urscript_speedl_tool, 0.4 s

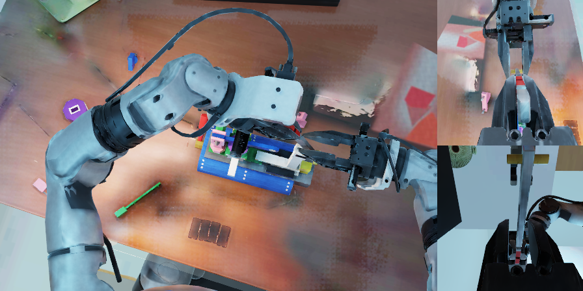R 129 758 178, -95 17 27, -27 0 -96, 19. L 101 708 183, 79 57 -21, -26 1 -97, 6. Camera 961, 0 97 23, 100 0 0

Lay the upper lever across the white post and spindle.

speedl(in_tool([0.000, 0.000, 0.000, 0.00, 0.00, 0.00]), a=5) # right
rq_move(203) # right
speedl(in_tool([-0.001, 0.000, 0.000, 0.00, 0.00, -0.01]), a=5) # left
rq_move(255) # left
